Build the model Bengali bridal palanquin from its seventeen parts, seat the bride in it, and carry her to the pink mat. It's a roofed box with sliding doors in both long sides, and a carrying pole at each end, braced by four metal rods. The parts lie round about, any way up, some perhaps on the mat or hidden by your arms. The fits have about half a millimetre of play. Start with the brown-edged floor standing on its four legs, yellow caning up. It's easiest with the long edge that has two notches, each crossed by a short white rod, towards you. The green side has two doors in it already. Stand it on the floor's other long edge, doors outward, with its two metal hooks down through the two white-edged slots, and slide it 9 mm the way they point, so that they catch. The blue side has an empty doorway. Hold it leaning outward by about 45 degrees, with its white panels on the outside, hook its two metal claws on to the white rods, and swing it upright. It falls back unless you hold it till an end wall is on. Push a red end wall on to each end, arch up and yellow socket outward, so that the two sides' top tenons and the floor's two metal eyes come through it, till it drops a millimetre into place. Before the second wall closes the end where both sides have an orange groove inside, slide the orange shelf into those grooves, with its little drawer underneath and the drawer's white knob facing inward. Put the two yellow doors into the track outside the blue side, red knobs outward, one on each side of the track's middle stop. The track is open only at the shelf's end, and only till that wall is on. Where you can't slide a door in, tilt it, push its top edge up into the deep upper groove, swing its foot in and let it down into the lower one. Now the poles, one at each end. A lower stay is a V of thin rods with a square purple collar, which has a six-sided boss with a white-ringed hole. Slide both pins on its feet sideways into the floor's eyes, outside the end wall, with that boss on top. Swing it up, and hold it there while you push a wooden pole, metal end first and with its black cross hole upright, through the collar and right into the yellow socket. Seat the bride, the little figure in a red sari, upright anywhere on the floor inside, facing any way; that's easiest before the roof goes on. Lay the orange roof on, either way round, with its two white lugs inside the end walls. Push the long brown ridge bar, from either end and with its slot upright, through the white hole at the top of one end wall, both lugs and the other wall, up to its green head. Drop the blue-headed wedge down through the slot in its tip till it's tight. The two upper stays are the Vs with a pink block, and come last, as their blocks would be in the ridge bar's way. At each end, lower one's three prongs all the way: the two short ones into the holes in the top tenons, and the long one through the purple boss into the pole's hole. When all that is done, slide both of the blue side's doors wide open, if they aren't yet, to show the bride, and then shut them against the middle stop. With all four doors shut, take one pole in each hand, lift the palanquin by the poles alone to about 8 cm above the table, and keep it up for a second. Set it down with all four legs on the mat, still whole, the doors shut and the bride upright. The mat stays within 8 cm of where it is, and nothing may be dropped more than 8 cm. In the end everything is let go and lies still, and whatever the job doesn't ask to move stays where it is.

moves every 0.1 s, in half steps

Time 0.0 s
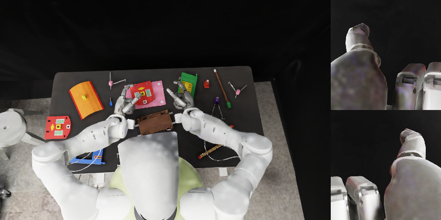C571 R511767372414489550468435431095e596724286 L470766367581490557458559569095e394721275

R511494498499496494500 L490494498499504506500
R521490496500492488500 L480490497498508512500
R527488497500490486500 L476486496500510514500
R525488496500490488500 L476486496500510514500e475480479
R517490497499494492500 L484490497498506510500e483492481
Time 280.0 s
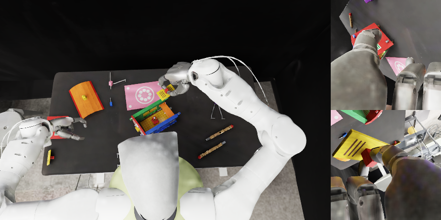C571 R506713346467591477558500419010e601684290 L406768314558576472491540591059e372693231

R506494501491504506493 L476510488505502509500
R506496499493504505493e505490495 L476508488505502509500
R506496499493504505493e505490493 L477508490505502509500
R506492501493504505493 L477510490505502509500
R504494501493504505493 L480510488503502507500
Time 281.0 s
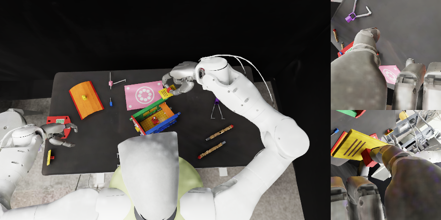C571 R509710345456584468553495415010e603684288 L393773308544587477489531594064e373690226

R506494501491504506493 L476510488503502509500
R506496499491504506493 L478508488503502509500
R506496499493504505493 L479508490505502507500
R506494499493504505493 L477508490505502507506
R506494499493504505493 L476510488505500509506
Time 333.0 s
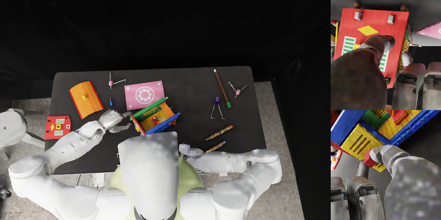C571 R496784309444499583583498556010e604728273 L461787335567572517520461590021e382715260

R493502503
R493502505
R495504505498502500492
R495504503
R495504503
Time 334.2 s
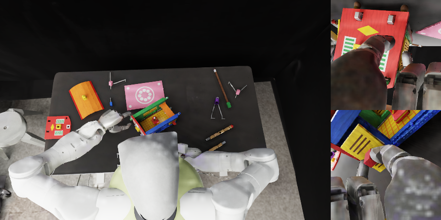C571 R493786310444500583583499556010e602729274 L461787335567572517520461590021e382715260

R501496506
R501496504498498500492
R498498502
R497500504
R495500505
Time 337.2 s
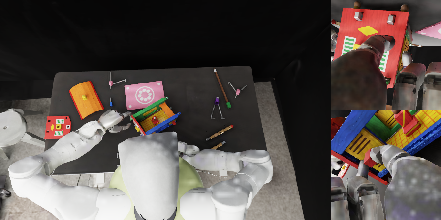C571 R491784314444483581582499557010e599735273 L461787335567572517520461590021e382715260

R496502497
hold
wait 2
L504500503
L507500505
L507500507
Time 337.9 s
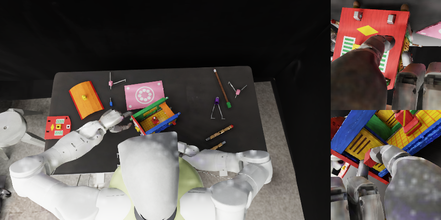C571 R490784314444483581582499557010e599735273 L462787336567572516520461590021e382715261

L507500507498498502500
L505500505
L506500503
L505500505
L505500505
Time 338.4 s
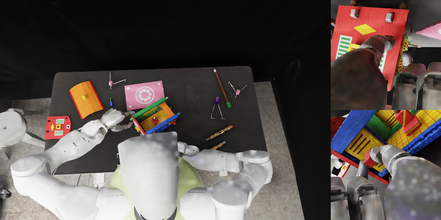C571 R490784314444483581582499557010e599735273 L463787337567573516520462590021e383716262

L505500505
L503500505
L503500505
L505500505
L505500505
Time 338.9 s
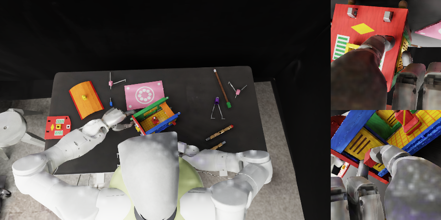C571 R490784314444483581582499557010e599735273 L465787338567573516520462590021e383716263

L505500505
L505500505
L504498503
hold
hold
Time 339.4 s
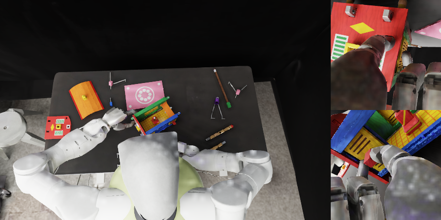C571 R490784314444483581582499557010e599735273 L466787338567573516520462590021e384717264

hold
hold
R500500500502500502492 L502500502
R498500500504498503492
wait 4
R500500498500500500517
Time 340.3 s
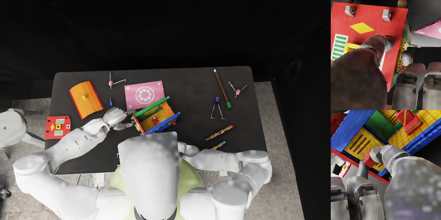C571 R490784314444482580582499557010e598736273 L466787339566573516520462590021e384717264

R503502496500500500517
R502502498500500500513
hold
hold
hold
R508498491 L490500498
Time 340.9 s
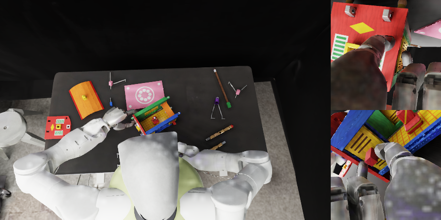C571 R490784313443482580582499558023e598736273 L466787339566573516519462590021e384717264

R515494482 L483500495
R518492479 L477500494
R516494478 L477500492
R516494478 L477500492
R515496486505498497500 L475500493
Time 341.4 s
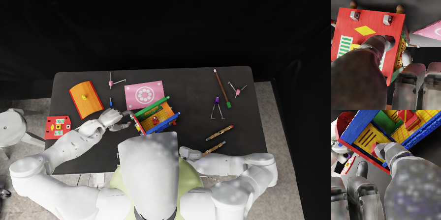C571 R494782308443481580582498558023e603733270 L460787337566573516520462590021e382715261

R511498494507498495500 L472502497498498502500
R511496498507498495500 L472502497497498504500
R511496496507498495500 L472500495499498504500
R511498496507496495500 L470500495499498504500
R509498495509496494500 L470502497497498504500
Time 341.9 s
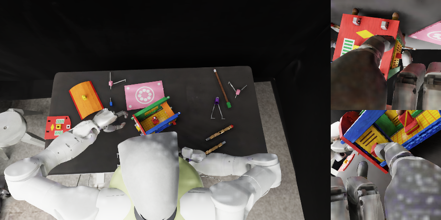C571 R497782306440478577580490560023e605731269 L452787336564575516519464591021e380713258

R507498497507498495500 L478502498
R506500499505498497500 L478502498497498504500
R506500501507498495500 L474502497
R506500503507498495500 L472500497497496504500
R506500501507498495500 L472502497497496506500
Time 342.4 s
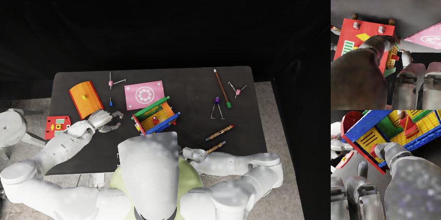C571 R499781306437476574578483560023e606729269 L446787335561578516518467593021e378711256

R506500501507496493500 L470502499497496506500
R506498503507496493500 L470502499497498506500
R506498503507498495500 L470502499497498506500
R506500501507498495500 L476500498
R506500501507498495500 L476500498499496504505
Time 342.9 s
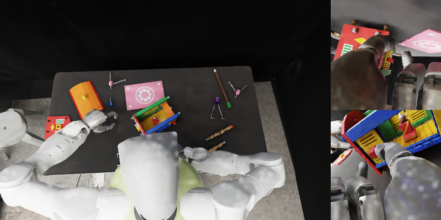C571 R500781307434475571575476561023e607727269 L440788335558580515518469594021e377709254

R506500501507498495500 L472502497497496506505
R506500501507496495500 L470502497497498506500
R506500501507496493500 L472502499497498506500
R506500501507496493500 L472502499497496506500
R506500503507498495500 L470502497497496504500
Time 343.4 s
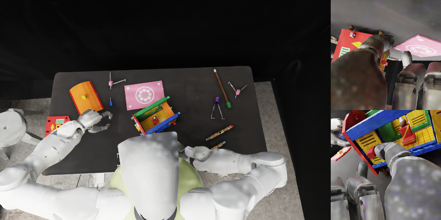C571 R501781307431473567572467562023e608725270 L432788335553584515516473595023e376706251

R506500503507498495500 L470502497497496504500
R506500501507498495500 L476502498497498504500
R506500501507498495505 L476502498497498506500
R506500501507496495505 L472500497497498506500
R506500501507496493500 L470500499499496504500
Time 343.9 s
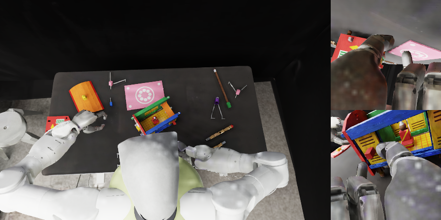C571 R503780307428472563569460561027e609724270 L425789334549586514515476596023e375705249

R506500503507498493500 L472502499499496504500
R506500503507498495500 L472502497497498506500
R506500501507496495500 L470502497497498506500
R506500501507496493500 L470500499497496506500
R504498501507498495500 L476502498
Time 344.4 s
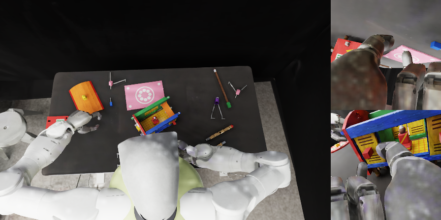C571 R504780308424472559565452560027e610722270 L417789334545588514513478597023e375703247

R504500501507498495500 L476502498497498504505
R506500501507498495500 L474500497497496504505
R506500503507498495500 L472500499497496506500
R506500503507496493500 L470502499497498506500
R506500501507496493500 L470502499497498506500
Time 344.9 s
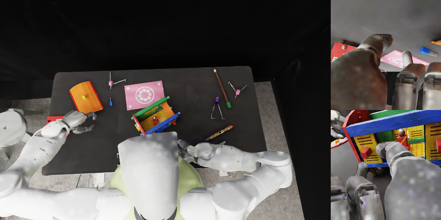C571 R505780308421472555560445558027e611721270 L410790333540591512511482598027e374702246

R506500501507498495500 L472500497497496506500
R506500501507498495500 L472500497499496504500
R506500501507498495500 L476502498499498504500
R506500503507498495500 L476502498497498504500
R506500503507496495500 L472500497497498504500
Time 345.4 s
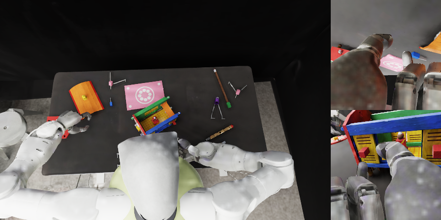C571 R507780309419471551557439555027e611719269 L403790333536592512509484598027e374701245

R506500501507496493500 L470500499497496506500
R506500501507498493500 L472502499497496506500
R506498501507498495500 L472502499497496506500
R506500501507496495500 L472500497
R506500501507496493500 L472500497497498504500
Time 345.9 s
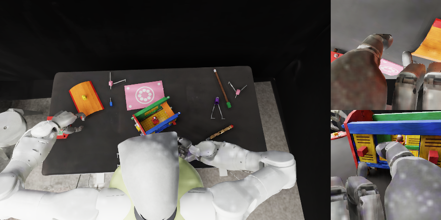C571 R508779309416472547552433553027e612718269 L396790333532594510507487599027e374701244

R506500501505498495500 L476500498497498504500
R506500503507498495505 L476500498499498506505
R506500503507498495505 L472502497497496506505
R506500501507498495500 L470502499497496504500
R506500501507496493500 L472500499497498504500
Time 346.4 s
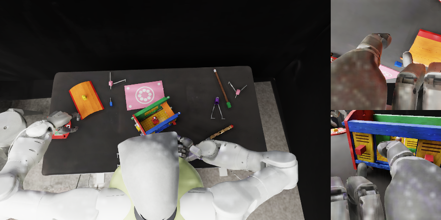C571 R509779309414473543547427549031e613716269 L389791332527596509505490599031e373700244

R506500503507496493500 L474500499497498506500
R506498501507498495500 L472502497497496506500
R506500501507498495500 L472502497497496504500
R506500501507498495500 L476500498499498504500
R506500503507498495500 L476500498499498504500
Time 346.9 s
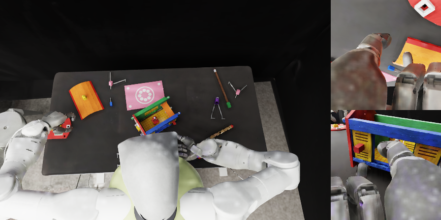C571 R511779310411475539542422545031e614715268 L382791332523597507503492600031e373700244

R506500503507496495500 L472500499497496506500
R506500501507496493500 L472502499497496506500
R506500501507498493500 L472502499497498504500
R506500503507498495500 L472502497497498504500
R506500501507498495500 L474502497497498506500
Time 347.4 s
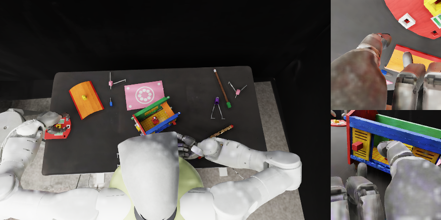C571 R512779310409477535537417541031e615713268 L374791331519598506500494600031e374700244

R506500501507496493500 L472502497497498506500
R506500501507498495500 L478500498497498504500
R506500501507498495500 L478500498497496504505
R506500501507496495500 L474502497497496504505
R506498503507496495500 L470502497497498506500
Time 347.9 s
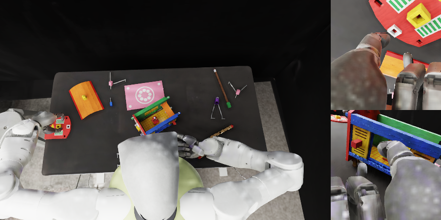C571 R513778310407479531532413537031e615712267 L368792331515599504498496600035e374700245

R506498503507498493500 L472502497497498506500
R506500501507498493500 L474502499497496504500
R506500501507498495500 L474502497497498504500
R506500503507498495500 L472500497497498506500
R504500503507498495500 L476500498
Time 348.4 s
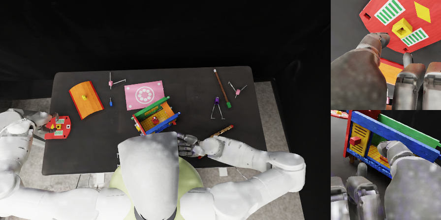C571 R515778311405482527526409531031e616710266 L360792330510600501495499600035e374701246

R511498504516494489500 L490500498
R519498505526490482500
R521498506528488479506
R521496506528488479506
R523496508528490481500
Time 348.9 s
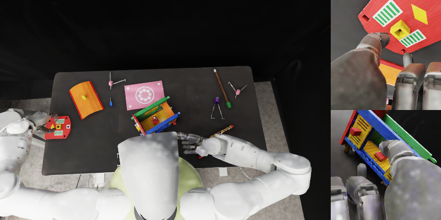C571 R519777312401494514508401510036e618707264 L359792330509600501495499600035e374701246

R523496508528490481500
R521496508528488481500
R521496508530488481500
R523498506530488481500
R523498506528488481500
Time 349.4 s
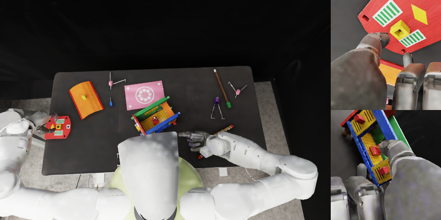C571 R525777314400510502490402482036e620703260 L359792330509600501495499600035e374701246

R523496508528486481500
R523496508527486483500
R523496508529486483500
R523496508529486483500
R525496508527486483500
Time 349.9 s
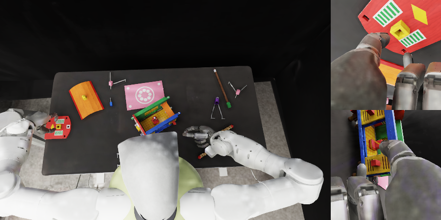C571 R531776315404527494479414454036e621700257 L359792330509600501495499600035e374701246

R525496507527484483500
R525494507527484483500
R525494507529484485500
R525496508529482485500
R525496508527482484500
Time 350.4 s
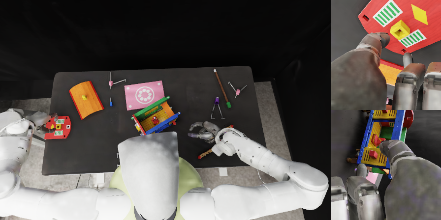C571 R538775317411544488476433430036e623698253 L359792330509600501495499600035e374701246

R525494507527482484500
R525496507527482484500
R525496508527480484500
R527494509525480484500
R527494509525480484500
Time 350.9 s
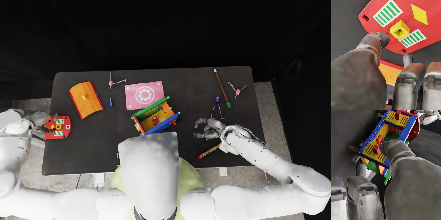C571 R545774319422560486482457412036e623697249 L359792330509600501495499600035e374701246

R527496507527480484500
R515498505516490493500
R515496505514488492500
R523496508522482488500
R515498505516488493500
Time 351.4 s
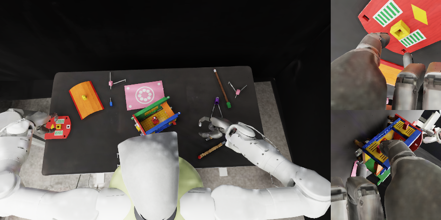C571 R550773321430570487492475404036e624696247 L359792330509600501495499600035e374701246

R515496505514488492500
R523494508521482487500
R517496505514488490500
R515498505516486491500 Le501492506
R523496506522480488500 Le501492506
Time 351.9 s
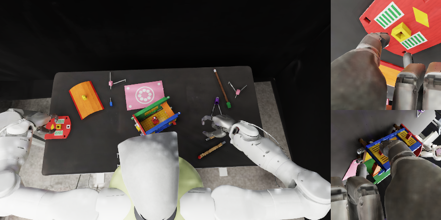C571 R555772322439579490505491401036e624695245 L359792330510600501495500600035e374700247

R517496505514488492500 L499496506
R515496505514488492500
R521496508521482487500
R517496507516488493500
R515496505514488492500
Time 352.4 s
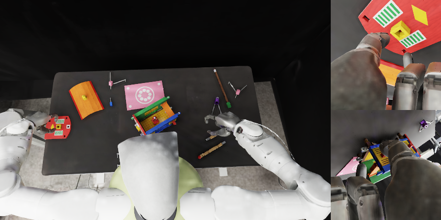C571 R560772323447585494518504402036e624695244 L359792330510600501495499600035e374700247

R519498505518484489500
R517496507516486493500
R515496505514488492500
R515496505514488492500
R515498505514488492500
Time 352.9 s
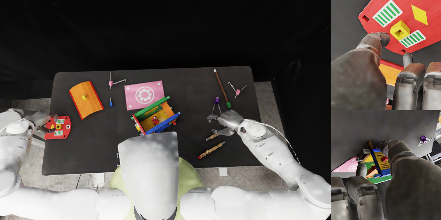C571 R564771325455589500531516406036e624695243 L359792330510600501495499600035e374700247

R513498504511490494500
R511496504511490494500
R509496504511490494500
R509498504509492495500
R509498504507494495500
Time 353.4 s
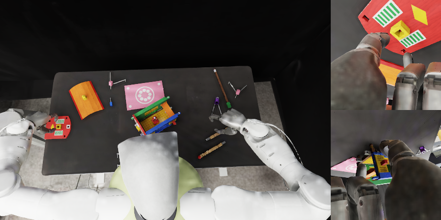C571 R567771326460591505540522411036e624694243 L359792330510600501495499600035e374700247

R508498501507494495500
R508498501507494497500
R506498503506496499500
R504498503507496497500
R506500501505494497500
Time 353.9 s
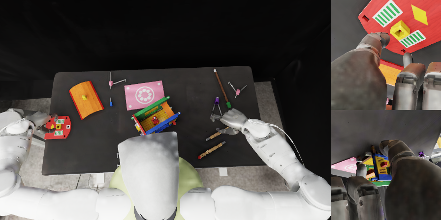C571 R569770326462592508544526414036e624694242 L359792330510600501495499600035e374700247

R508498501505494497500
R506498503507494497500
R506498503507496497500
R506498501507496495500
R508498501507494495500
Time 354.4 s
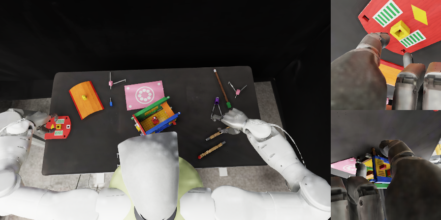C571 R571770327465593512550529418036e624694242 L359792330510600501495499600035e374700247

R508498503507494497500
R504500503504496499500
hold
hold
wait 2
L500504500
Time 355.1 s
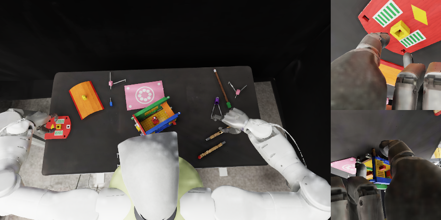C571 R572770327466593513552530420036e624694242 L359792330510600501495499600035e374700247

L500506500
L500508500
L500508500
L502508498
L502508498
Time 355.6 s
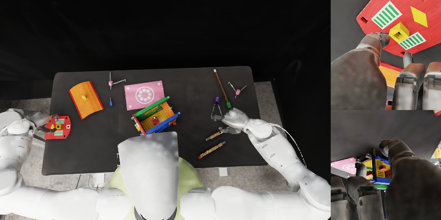C571 R572770327466593513552530420036e624694242 L359794330509600501495499600035e374701248

L500508500500498502500
L500508500
L500508498
L500506498
L502506498
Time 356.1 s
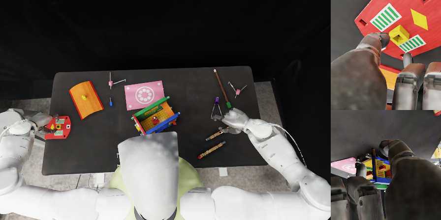C571 R572770327466593513552530420036e624694242 L359796330509600501495499600035e375701249

L502508500
L500508500
L500508500
L500508498
L502508498
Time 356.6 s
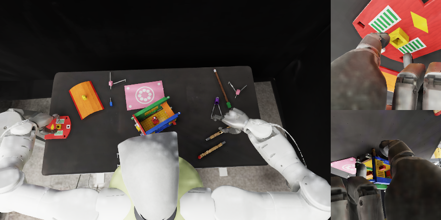C571 R572770327466593513552530420036e624694242 L359798331509600501494499600035e375702250

L500508498
L500508500
L502506500
L502506498
L500508498
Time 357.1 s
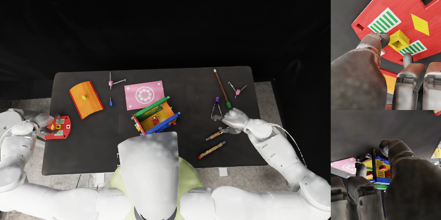C571 R572770327466593513552530420036e624694242 L360799330509600501494499600035e375703251

L500508500
L500508500
L500506498
L502506498
L502508498
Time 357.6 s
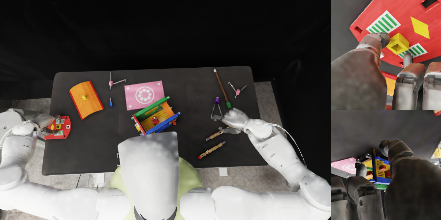C571 R572770327466593513552530420036e624694242 L360801331509600501494499600035e376704251

L500508500
L500508500
L502508498
L502504498500500500463
L500502498500500500463
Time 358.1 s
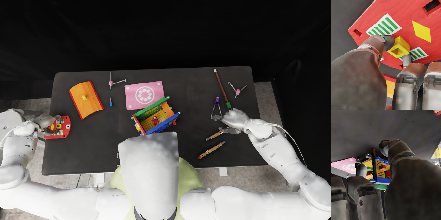C571 R572770327466593513552530420036e624694242 L360802331509600502494499600022e376704252

L500502498498500500481
L500500500498500500481
L500500498500500500481
L500500500
hold
